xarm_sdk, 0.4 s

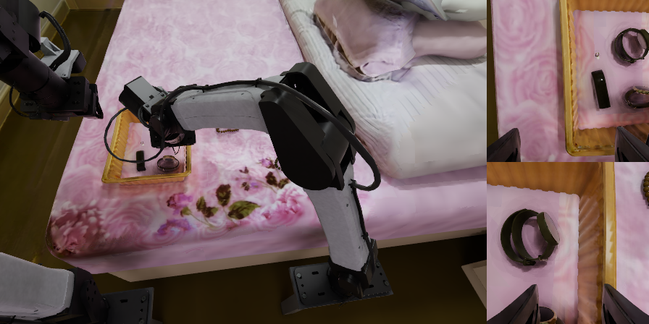R 392 96 85, 62 4 -79, 6 -100 -1, 44. L 355 271 204, 41 -3 -91, -3 -100 2, 65. Camera -68 14 569, 59 -14 -80, -14 -99 7
right.set_servo_cartesian([392.5, 96.5, 85.5, -179.4, -38.1, 2.9])
right.set_gripper_position(382)
left.set_servo_cartesian([355.3, 271.1, 204.0, 178.8, -24.1, -1.0])
left.set_gripper_position(559)

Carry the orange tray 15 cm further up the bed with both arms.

right.set_servo_cartesian([411.7, 69.6, 96.4, -181.2, -45.9, 0.9])
right.set_gripper_position(385)
left.set_servo_cartesian([393.7, 267.2, 148.6, 179.4, -24.8, -0.2])
left.set_gripper_position(439)
